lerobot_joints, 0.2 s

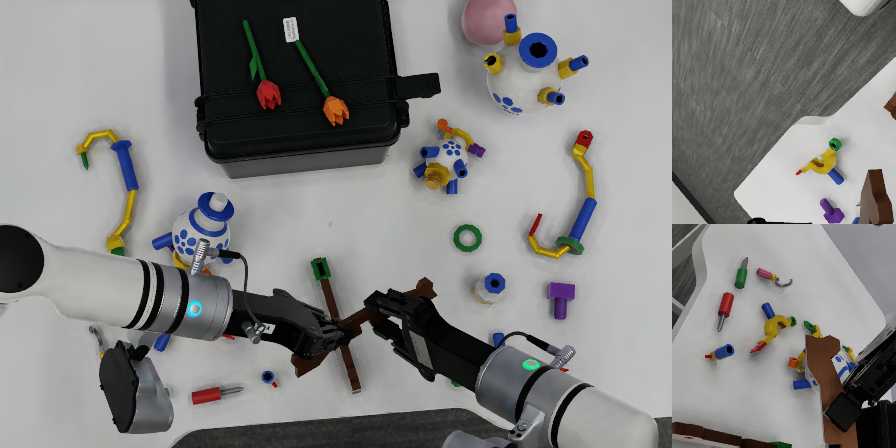R joints -2 97 -141 -107 23 24 -72, 288 -27 168, 50 63 -60, 61 24 76, 32. L joints -30 -105 107 60 -92 -73 -138, 277 19 161, -10 -79 -60, 63 41 -65, 7. Camera 160 27 977, 27 -1 -96, -5 -100 0
{"right_j1.pos": -2.2, "right_j2.pos": 96.9, "right_j3.pos": -140.6, "right_j4.pos": -107.2, "right_j5.pos": 23.4, "right_j6.pos": 23.6, "right_j7.pos": -71.9, "right_grip.pos": 53, "left_j1.pos": -30.3, "left_j2.pos": -105.2, "left_j3.pos": 106.8, "left_j4.pos": 59.9, "left_j5.pos": -92.0, "left_j6.pos": -73.5, "left_j7.pos": -138.3, "left_grip.pos": 11}

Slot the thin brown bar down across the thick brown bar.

{"right_j1.pos": -3.9, "right_j2.pos": 93.9, "right_j3.pos": -140.5, "right_j4.pos": -110.6, "right_j5.pos": 23.8, "right_j6.pos": 24.1, "right_j7.pos": -71.6, "right_grip.pos": 54, "left_j1.pos": -30.3, "left_j2.pos": -105.2, "left_j3.pos": 106.8, "left_j4.pos": 60.0, "left_j5.pos": -92.0, "left_j6.pos": -73.5, "left_j7.pos": -138.3, "left_grip.pos": 0}
